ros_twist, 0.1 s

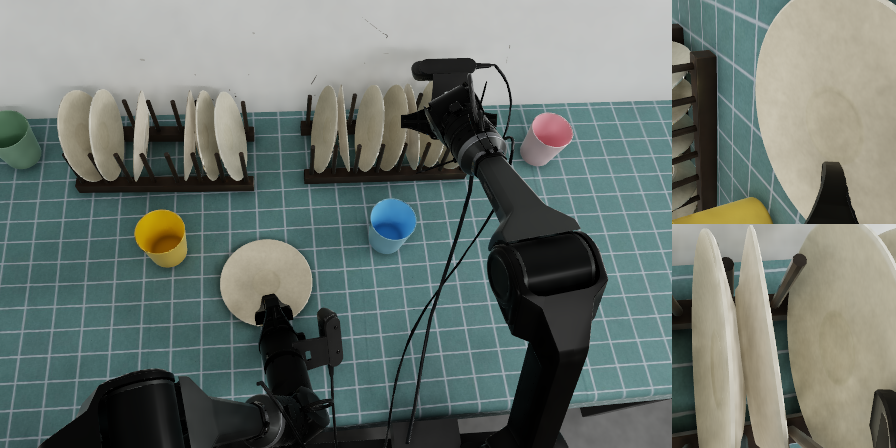R 530 -295 148, 51 -24 -83, -14 -97 20, 4. L 250 1 29, 78 13 -61, -60 -11 -79, 46. Camera -1 -6 910, 42 -11 -90, -7 -99 9

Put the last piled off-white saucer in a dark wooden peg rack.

right_twist: {linear: {x: 0.001, y: 0.004, z: 0.006}, angular: {x: 0.00, y: 0.02, z: 0.01}}
right_gripper: {position: 0.000}
left_twist: {linear: {x: 0.000, y: 0.000, z: 0.000}, angular: {x: 0.00, y: 0.00, z: 0.00}}
left_gripper: {position: 0.042}
